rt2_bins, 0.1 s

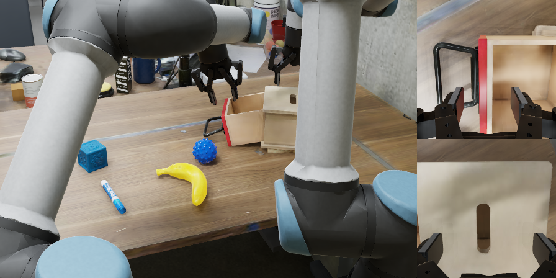R 589 -371 164, 0 0 -100, -47 -88 0, 85. L 676 -208 118, -10 -22 -97, -44 -87 24, 46. Camera -551 289 714, 82 -30 -48, -35 -94 0

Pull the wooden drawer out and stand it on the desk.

0 128 128 126 128 128 128 0 128 128 126 128 128 128 117
